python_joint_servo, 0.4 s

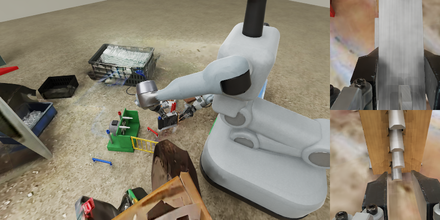R joints -63 49 -29 72 25 17 -6, 315 -104 31, 53 63 -57, 77 -64 0, 20. L joints -3 -74 88 -55 -28 -17 50, 378 -23 107, -36 -44 -83, -78 63 0, 29. Camera -36 773 1090, 34 -62 -71, -88 -48 0
right.servo_j([-1.107, 0.862, -0.506, 1.258, 0.440, 0.304, -0.110])
right.gripper.move(0.020)
left.servo_j([-0.045, -1.297, 1.544, -0.962, -0.482, -0.289, 0.878])
left.gripper.move(0.029)

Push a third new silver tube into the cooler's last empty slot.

right.servo_j([-1.095, 0.879, -0.509, 1.242, 0.438, 0.298, -0.121])
right.gripper.move(0.000)
left.servo_j([-0.043, -1.299, 1.543, -0.968, -0.484, -0.290, 0.879])
left.gripper.move(0.000)
